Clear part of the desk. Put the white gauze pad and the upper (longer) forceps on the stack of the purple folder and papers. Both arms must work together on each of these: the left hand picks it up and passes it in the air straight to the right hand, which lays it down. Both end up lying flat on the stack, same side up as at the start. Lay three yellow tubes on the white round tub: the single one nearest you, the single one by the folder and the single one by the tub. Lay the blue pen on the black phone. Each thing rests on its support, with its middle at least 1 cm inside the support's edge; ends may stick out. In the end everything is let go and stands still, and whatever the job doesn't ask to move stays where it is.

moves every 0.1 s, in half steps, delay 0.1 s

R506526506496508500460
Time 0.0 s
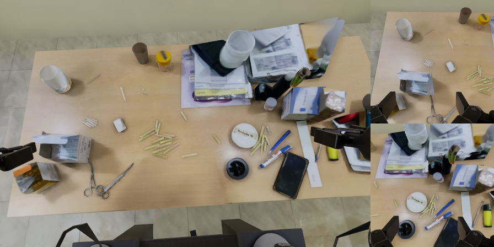C572 R585619280495589546600504504089e578570130 L405617269498587549600499506089e431573119

R511550511492516500460
R517576517488524499460
R525590525486528497460
R532596526484530497465
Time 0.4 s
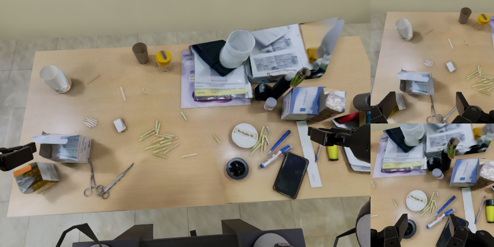C572 R585627281497591541600505496057e577566133 L405617269498587549600499506089e431573119

R534598528482532497475
R534596530482534497484
R534596530484534497494
R527570525488526497500
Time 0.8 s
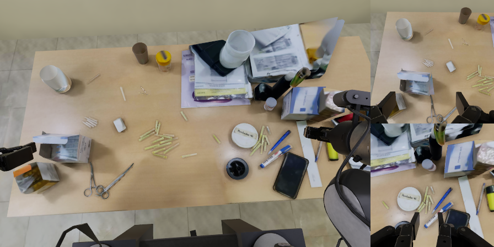C572 R589641284502594533598504481032e573558144 L405617269498587549600499506089e431573119

R529572524488524499500
R529574524488526501500
R532582528486530501500
R525564525488524499500
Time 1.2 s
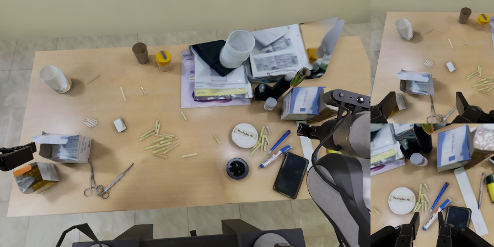C572 R591653286504596526595504469032e572551156 L405617269498587549600499506089e431573119

R526568529488524501500
R526570533488526501500
R530580534486528503500
R526564531488522501500
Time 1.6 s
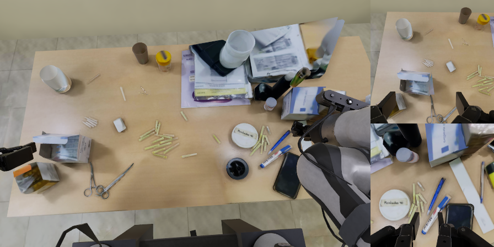C572 R594664288505598519591503458032e572546170 L405617269498587549600499506089e431573119

R526568535488524503500
R526572537488526503500
R528582538486528505500
R524566533490522503500
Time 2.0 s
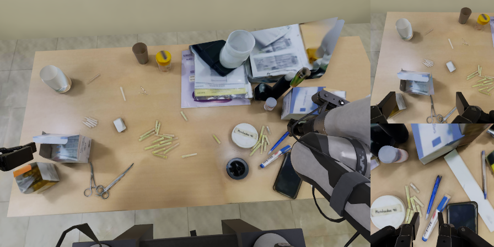C572 R596675290505599512585503447032e574544185 L405617269498587549600499506089e431573119

R526572535488522505500
R524578535488526505500
R524580535488526505500
R522568533490522505500
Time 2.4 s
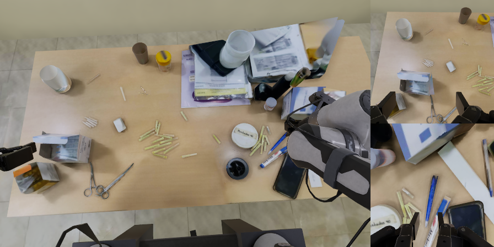C572 R598686292502600506578502438032e578544200 L405617269498587549600499506089e431573119

R520562529492520504500
R518552527494518504500
R513544523496516504500
R511538521496514504500
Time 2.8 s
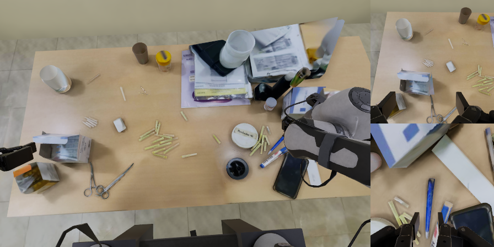C572 R600695294501600501573500432032e581546211 L405617269498587549600499506089e431573119

R509530520498512504500
R509526520498512502500
R509516518500510502500
R509514516500508502500
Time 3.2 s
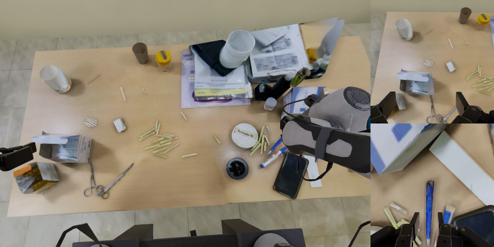C572 R600699295499600499570500429032e583548217 L405617269498587549600499506089e431573119

R509514514502506502500
R509516512
R509516512
R509510510
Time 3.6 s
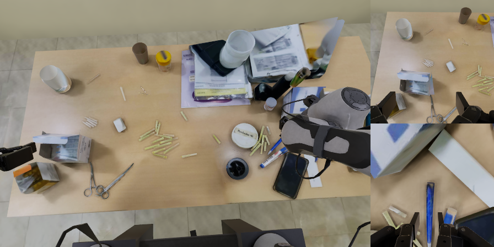C572 R600701295499600499570500428032e584549219 L405617269498587549600499506089e431573119

R507506510
R509500512
R509498512
R509498512
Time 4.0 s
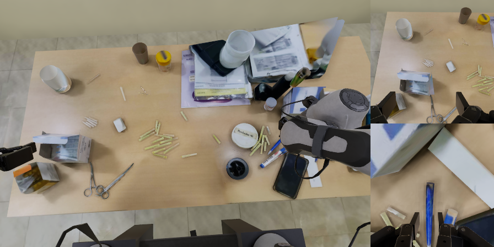C572 R601702296499600499569500428032e584550220 L405617269498587549600499506089e431573119

R507498510
R507498510
R506498508
R504498508
R504500508
R504500506
R504500506
R504500506
R504498506
R504498506
R504498506
R502500506
R502500504
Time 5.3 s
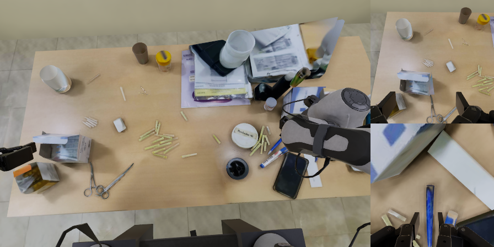C572 R601702296499600500568501427032e584550220 L405617269498587549600499506089e431573119

R502500504
R502500504
R502500504
R502498504
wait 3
R500506500
R500512500
R500516500
R500520500
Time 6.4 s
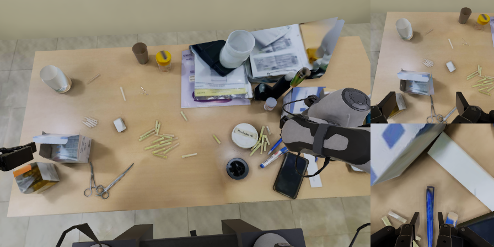C572 R602703296498600500568501427032e585550221 L405617269498587549600499506089e431573119

R500520500
R500520500
R502520500
R502518502
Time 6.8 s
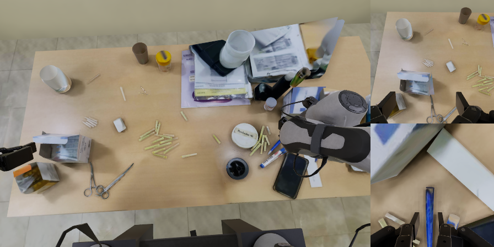C572 R601706296498600500568501427032e585551224 L405617269498587549600499506089e431573119

R502518502
R502518502
R502516502
R502514502
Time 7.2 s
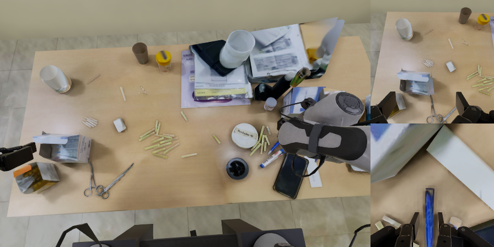C572 R601708296498600500568501427032e586552226 L405617269498587549600499506089e431573119

R502512500
R502510500
R502510500
R502510500
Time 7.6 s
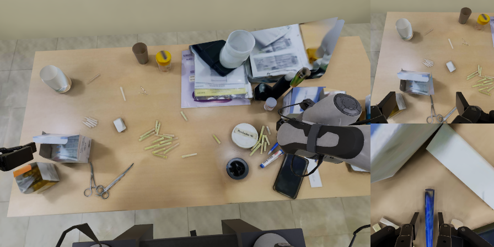C572 R601710296498600500568501427032e586553227 L405617269498587549600499506089e431573119

R502510502
R500500500
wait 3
R500498500
hold
R500496500500500500468
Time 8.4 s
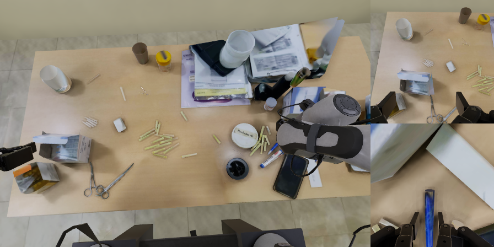C572 R601710296498600500568501427032e587553228 L405617269498587549600499506089e431573119

R500496500500500500468
R500498498500500500471
R498498498500500500480
R498498498500500500487
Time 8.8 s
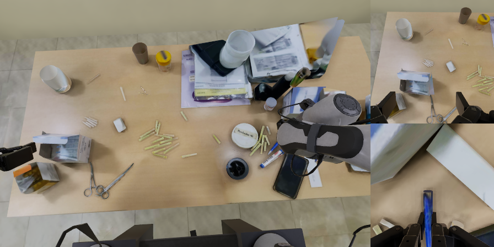C572 R601710297498600500568502427013e586553227 L405617269498587549600499506089e431573119

R498498498500500500487
R498498498500500500487
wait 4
R500484496
R500470494
R503448474500494500490
R507432452498488500490
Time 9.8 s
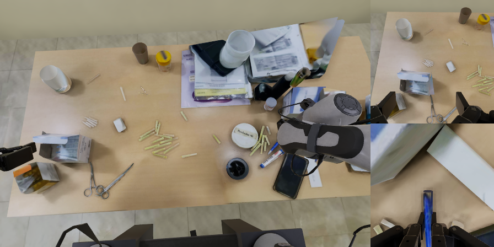C572 R602709297498600501568502427013e586552225 L405617269498587549600499506089e431573119

R512434419498482500490
R516442397498476500490
R518456393498478500490
R518472387496476500490
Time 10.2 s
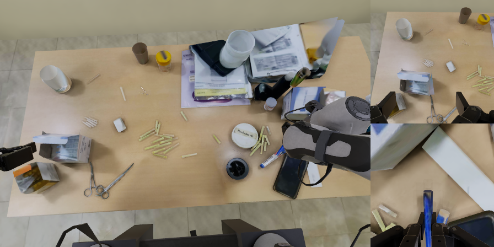C572 R604702289499600501574502433013e584548216 L405617269498587549600499506089e431573119

R516482391498476500490
R514488399498476500490
R510488425500482500490
R509496441502480500490
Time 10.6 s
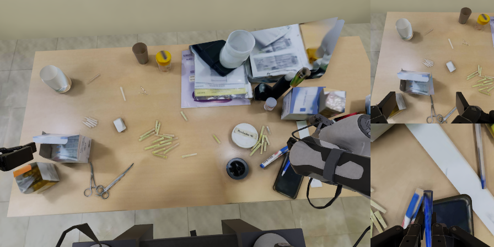C572 R606702275498600499581501441013e583546208 L405617269498587549600499506089e431573119

R509504453502480500490
R510510459502478500490
R510510467502482500490
R509512477504486498490
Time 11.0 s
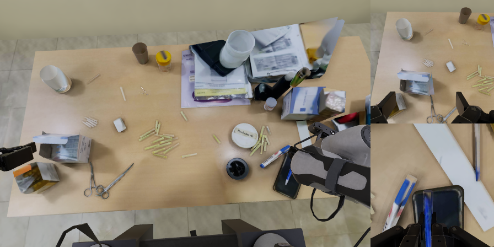C572 R606703270498600498586501448013e582545206 L405617269498587549600499506089e431573119

R507512486504490498490
R505516490502490498490
R506520492500490500490
R508518494500490500490
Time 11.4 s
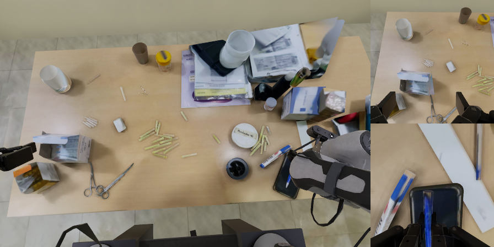C572 R606704269499600499587501451013e583545207 L405617269498587549600499506089e431573119

R508520494500492500490
R508520496
R508514498
R508510498
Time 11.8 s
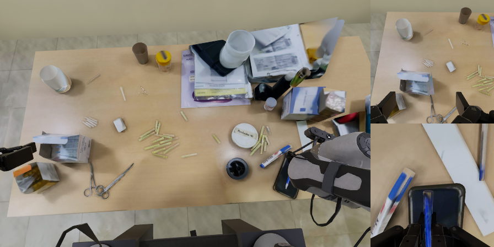C572 R606707268499600499588501453013e584546209 L405617269498587549600499506089e431573119

R508506500
R508504500
R508502500
R508502500
R508502500
R508502500
R508502500
